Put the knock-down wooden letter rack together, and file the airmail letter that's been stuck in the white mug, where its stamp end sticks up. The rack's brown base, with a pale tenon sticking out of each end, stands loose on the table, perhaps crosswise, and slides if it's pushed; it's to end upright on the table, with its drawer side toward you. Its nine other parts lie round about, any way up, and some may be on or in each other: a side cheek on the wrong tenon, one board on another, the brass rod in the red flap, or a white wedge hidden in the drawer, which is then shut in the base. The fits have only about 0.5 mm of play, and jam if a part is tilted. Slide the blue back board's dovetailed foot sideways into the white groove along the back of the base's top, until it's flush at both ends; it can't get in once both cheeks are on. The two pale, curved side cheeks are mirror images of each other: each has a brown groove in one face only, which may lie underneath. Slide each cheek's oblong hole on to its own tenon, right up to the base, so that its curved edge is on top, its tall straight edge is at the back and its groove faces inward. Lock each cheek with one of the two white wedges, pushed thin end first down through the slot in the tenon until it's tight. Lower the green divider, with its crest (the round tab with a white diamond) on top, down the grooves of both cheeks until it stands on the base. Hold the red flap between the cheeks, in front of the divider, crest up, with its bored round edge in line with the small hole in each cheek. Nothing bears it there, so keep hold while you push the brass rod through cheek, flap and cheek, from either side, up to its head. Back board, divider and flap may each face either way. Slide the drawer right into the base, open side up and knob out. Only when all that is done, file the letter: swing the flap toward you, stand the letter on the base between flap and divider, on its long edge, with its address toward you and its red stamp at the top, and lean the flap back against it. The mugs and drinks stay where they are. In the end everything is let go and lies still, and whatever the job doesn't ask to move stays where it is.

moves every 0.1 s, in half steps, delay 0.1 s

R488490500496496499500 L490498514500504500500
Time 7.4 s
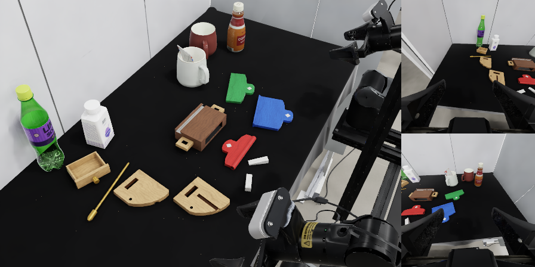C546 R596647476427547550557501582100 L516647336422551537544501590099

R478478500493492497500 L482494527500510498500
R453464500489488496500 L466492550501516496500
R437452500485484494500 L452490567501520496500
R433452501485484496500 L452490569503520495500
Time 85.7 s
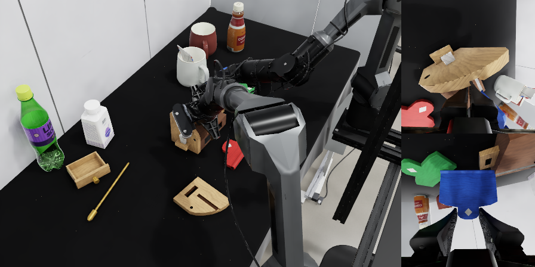C546 R522668474435549558428486432044 L503686443475584548460446574000

R484490501507486495500 L506528489491500495500
R482490499507486495500 L506528489491500497500
R482490499507486495500 L506528489493500497500
R482490499507486495500 L506526489493500495500
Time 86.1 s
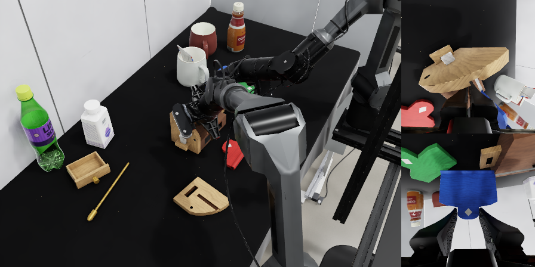C546 R520667473433549556433491427044 L503686443475584548460446574000

R479490497505486495500 L506528487491500495500
R479490497505488495500 L506528489491500497500
R479490497505488495500 L506528489491498497500
R481492497504490497500 L506528489491498495500
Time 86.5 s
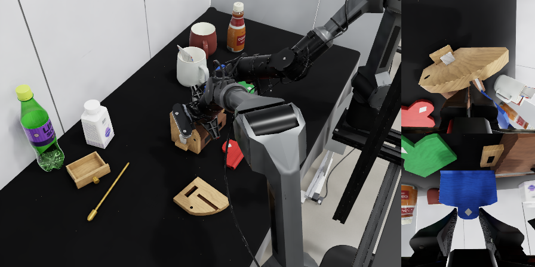C546 R519666473431549553438497422044 L503686443475584548461446574000

R483492497502490500500 L508528489491500495500
R485496494500494500500 L508526489491500497500
R485500492 L506526489493500497500
R484500488 L506526489493500497500
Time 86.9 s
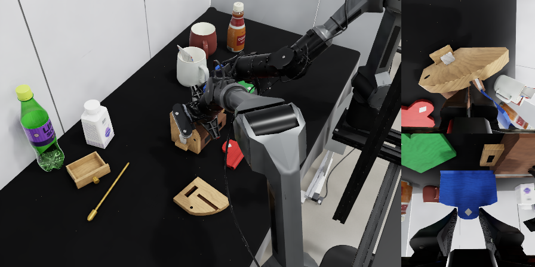C546 R517666473430549551441500419044 L503686443475584548460446574000

R482498487 L506526489491500497500
R481498485 L506528489491500497500
R481498485 L506528489491500497500
R484498488 L506528489491500497500
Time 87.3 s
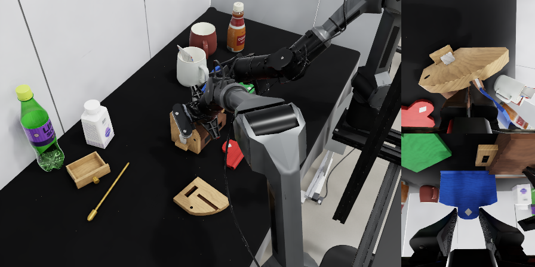C546 R516666470429549550442500418044 L503686443475584548460446574000

R487498492 L506528489491500495500
R489500498498504500507 L508528489491500495500
R492500501 L506528489491500497500
R494500501 L506526489493498497500
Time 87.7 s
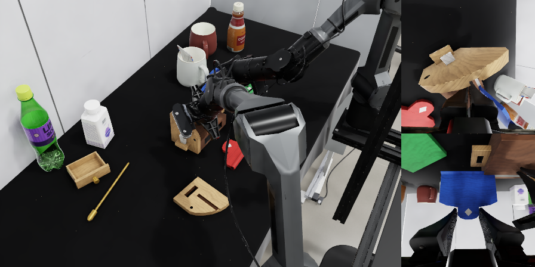C546 R515666468429550549443500418044 L503686443475584548461446574000

R494500503 L506526489493498497500
R494500503 L506528489491500495500
R494498503 L508528489491500497500
R497498505 L506528487491500497500
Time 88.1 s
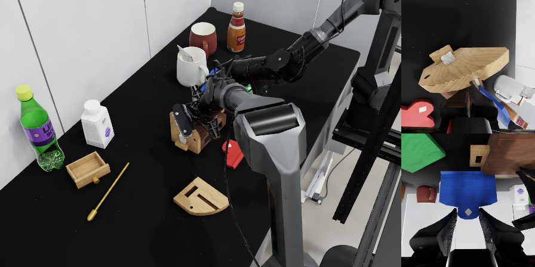C546 R514666468429550550442500418044 L503686443475584548460446574000

R499500504 L506528489491500495500
L506528489491500495500
L506528487491500497500
L506526489493498497500
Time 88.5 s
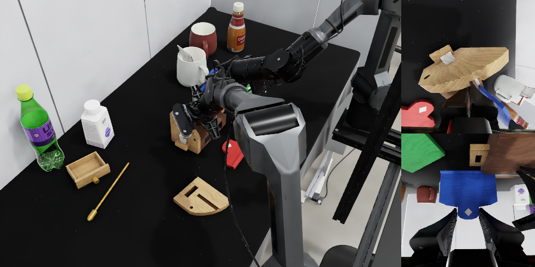C546 R514666468429550550442500418044 L503686443475584548461446574000

L506526489493498495500
L508528489491500495500
L506528489491500497500
L506528487491500497500
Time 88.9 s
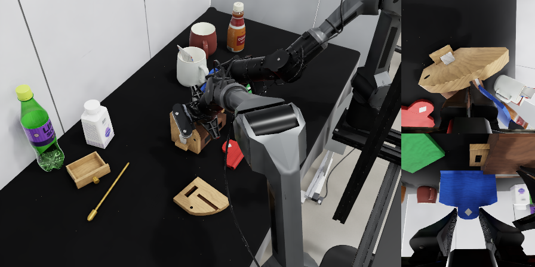C546 R514666468429550550442499419044 L503686443475584548460446574000

R500500500500500500518 L506526489491500497500
R500500498500500500518 L506528487491500497500
R508492497500500500510 L506528487491498495500
R515482495 L506526489491500497500
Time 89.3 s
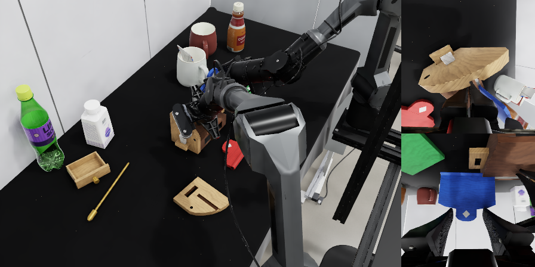C546 R514668468430551550442499419061 L503686443475584548460446574000

R524460486 L506528489491500497500
R532438483 L506526489493500497500
R532424483499498504500 L506526489491500497500
R528418487495498505500 L506528487491500497500
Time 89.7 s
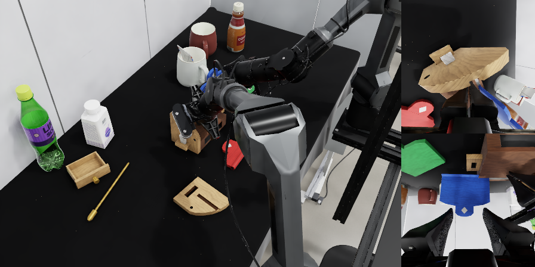C546 R518663464430553548443498418061 L503686443475584548460446574000

R510428500489494506500 L506528487491498495500
R496440511485492507500 L506528489491498495500
R475454520480486511500 L506528487491500497500
R462458527474482514500 L506526489493500497500
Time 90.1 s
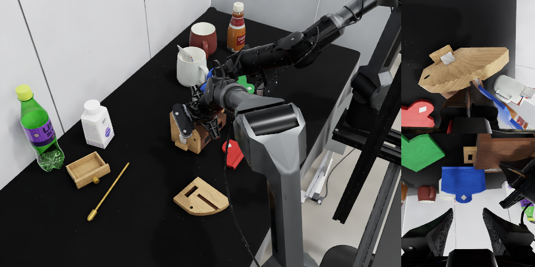C546 R518656465427556541446490416061 L503686443475584548460446574000

R453466536472478517460 L507526491493500497500
R450472543473474519460 L506528487491500497500
R462486551475472518460 L506528487491500497500
R473500557476474516473 L506528487491500497500
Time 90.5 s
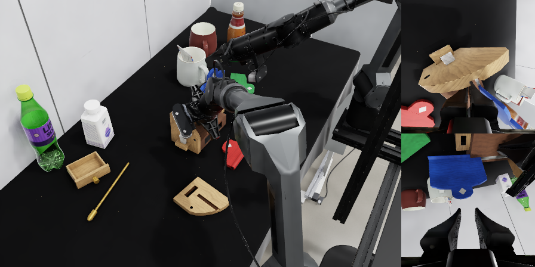C546 R510655472420555522457472414013 L503686443475584548460446574000

R489520559476476512488 L506528487491500495500
R505538556475478506500 L508528489491500495500
R510532539481482505500 L506528487491500497500
R519536531480486503500 L506526489491498497500
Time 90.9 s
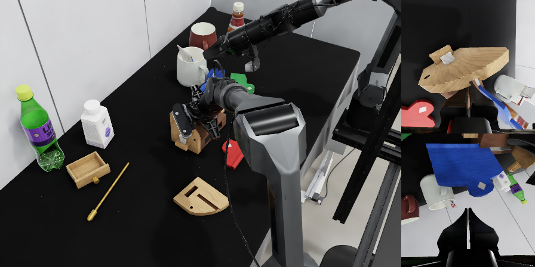C546 R510662483416554506467458416000 L503686443475584548461446574000

R528542532478490504500 L506528489491498495500
R530546534476490504500 L506528489491498495500
R537552530472494503500 L506526489493500497500
R540554524470496503500 L507526491493500497500
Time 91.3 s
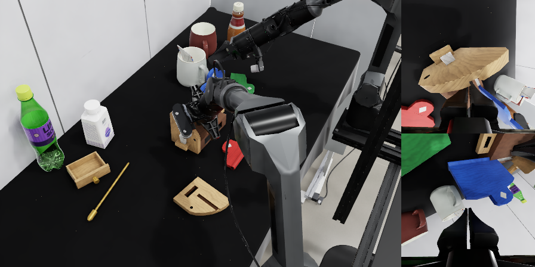C546 R515671488417555494470446421000 L503686443475584548460446574000

R539546518472496505500 L506526489493500497500
R536542510474498504500 L506528487491500497500
R535538504475500506500 L506528487491500497500
R528532497476502504500 L506528487491500497500
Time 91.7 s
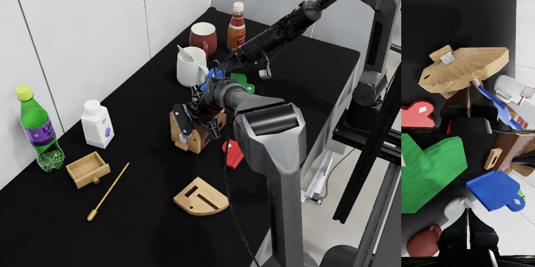C546 R521681490417553484470433432000 L503686443475584548460446574000

R521528492480502503500 L506528489491500497500
R509520480485502505500 L506528487491500495500
R499514472487502504500 L506528487491500495500
R491506469492502503500 L506528487491498497500
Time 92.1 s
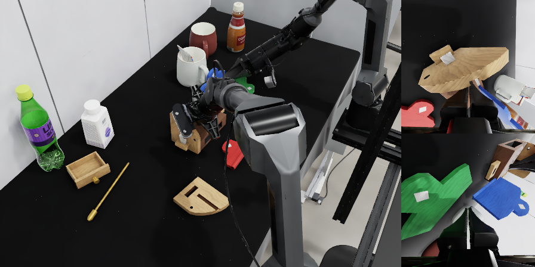C546 R524687487417552479469426441000 L503686443475584548461446574000

R485500470 L506528489491498497500
R479496469 L506528489491498497500
R477494471 L508528489491500495500
R472494468 L508526489491500497500
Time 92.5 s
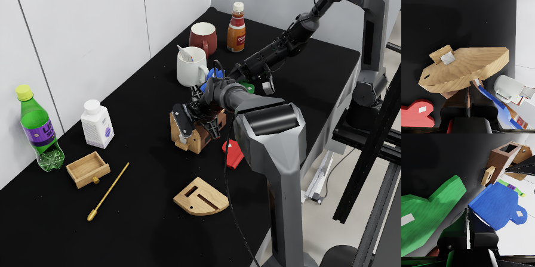C546 R522687483416550478469424443000 L503686444475584548460446574000

R467492457 L506526489491500497500
R460488442503496504500 L509526490493500495500
R456482432501492508500 L509524490493500497500
R455482434503494508500 L509524490493500497500
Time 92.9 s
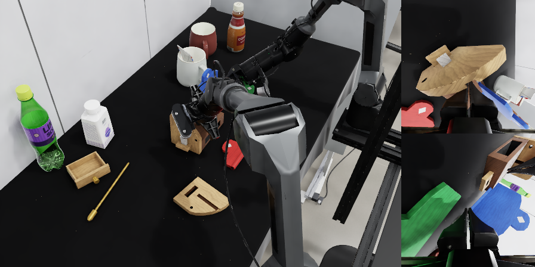C546 R518688478417552480466425443000 L502686443475584548460446574000

R459486448503498506500 L509524490493500497500
R469488473 L509522492493500497500
R475488482 L509522492493500497500
R477488484 L509522490493500497500
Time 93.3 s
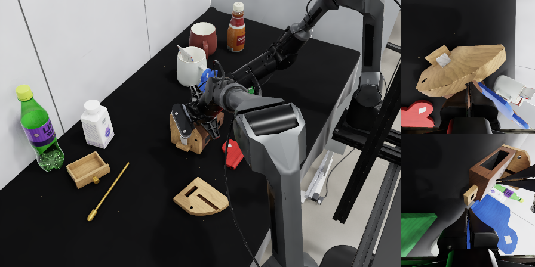C546 R512688468417550478469424443000 L502686443475584548460446574000

R477488484 L509524490493500497500
R480490489 L509524490493500497500
R483490493 L509522490493500497500
R483490493 L509522492493500497500
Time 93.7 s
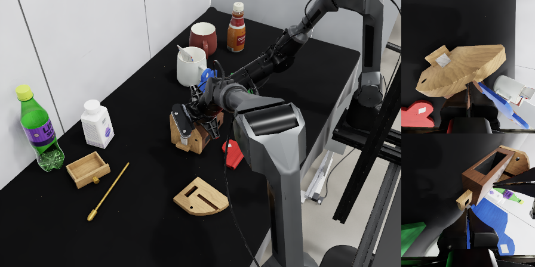C546 R510688465417550478469424443000 L502686444475584548460445574000

R482490491 L509522490493500497500
R483488495 L509524490493500497500
R485488496 L509524490493500497500
R485488496 L509522490493500497500
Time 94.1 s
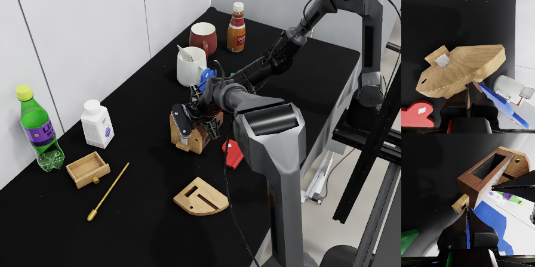C546 R509688463417551478469424443000 L502686444475584548460445574000

R486486498 L509522490493500497500
R488488500 L509522490493500497500
R490488500 L509522490493500497500
R490486500 L509522490493500497500
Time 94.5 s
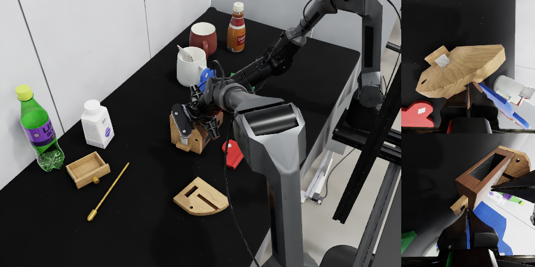C546 R509688462417551479468424443000 L502686444475584548460445574000

R490486500 L509522492493500497500
R490488500 L509522490493500497500
R490488500 L511522490493500497500
R492488499 L511524490491500497500
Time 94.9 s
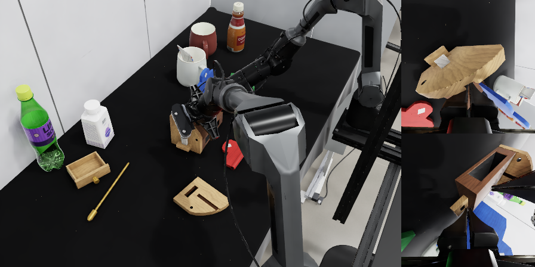C546 R508688463417551479468425442000 L502686444475584549460445574000

R494490499 L511522490493500497500
R495490497 L511522490493500495500
R495490497 L513524490491500495500
R496490499 L511522490493500497500
R497490496 L512524488491500495500
R498492498 L512524488491500495500
R498492498 L511524490491500497500
R498492498 L512524488491500495500
R498492498 L512524488493500495500
R498494498 L512524488491500495500
R498494498 L511524490491500495500
R498494498 L511522490493500497500
R498494498 L512524488491500495500
R498494498 L512524488491500495500
R498494498 L513524490493500495500
R498494498 L510524488491500495500
R498494498 L512524488491500495500
R498496498 L510524488491500495500
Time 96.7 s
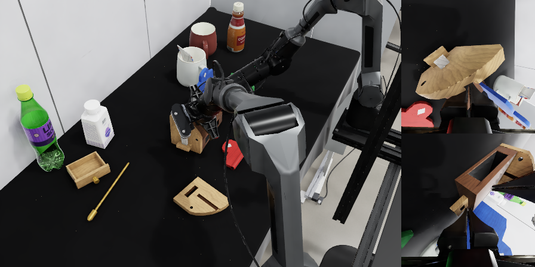C546 R508688463417552480468425442000 L502686444475584549461445574000

R498496498 L510524488493500495500
R498496498 L512524488491500495500
R498496498 L512524488491500495500
R498496498 L511524490493500495500
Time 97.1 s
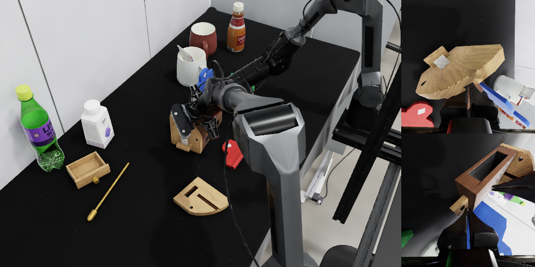C546 R508688463417552480468425442000 L502686444475584549461445574000

R498496498 L512524488491500495500
L512524488491500495500
R507496503 L513502494493500497500
R515496506500500498500 L514482498496500499500
R530490509 L517462493493500497500
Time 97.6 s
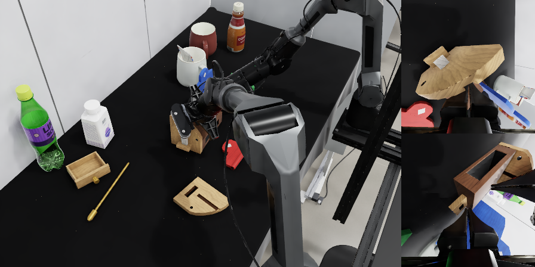C546 R507684463415548479472424442000 L502686444475584548461446574000

R547504513502502489500 L518442487491500493500
R567522525505504483500 L512418484494498491500
R577530534507504479500 L500392488502498489500
R576532544509500480500 L485372494514492488500
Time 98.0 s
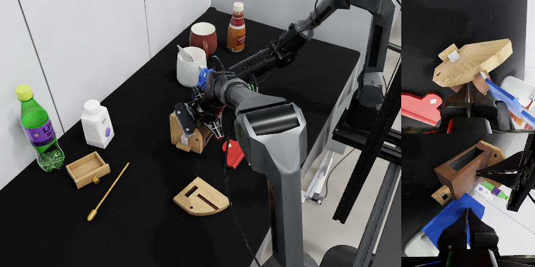C546 R511676462412542477478422441000 L506685438481591536456459580000

R571534547513496482500 L472356501522486486500
R558544555518490485500 L458366491525480482540
R545552562522486486500 L450380480527474477540
R535560567524482488500 L448404468524472472540
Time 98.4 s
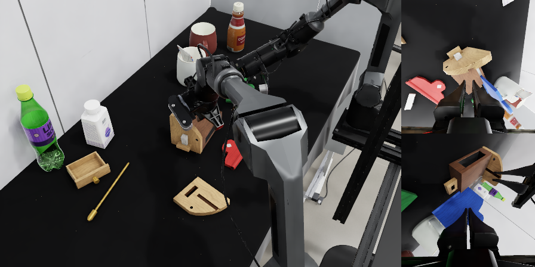C546 R516673467413542473484426435000 L504675436488592538445462574021

R528566570526480488500 L449422462521472470524
R527572565522482486500 L455438461517474469511
R528574560520484487500 L461452458515474467500
R528572550514490486500 L467476457513476466500
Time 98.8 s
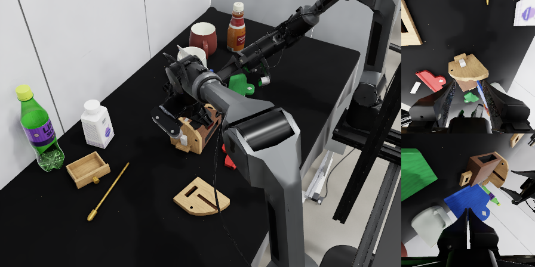C546 R517675476416542465498434425000 L497671429502591541425474561055

R527568542512494486500 L468498451508476464500
R524562533508500485500 L479514461507480466500
R521558529505504483500 L488520474505484469500
R520556525503506483500 L489496492510492484500
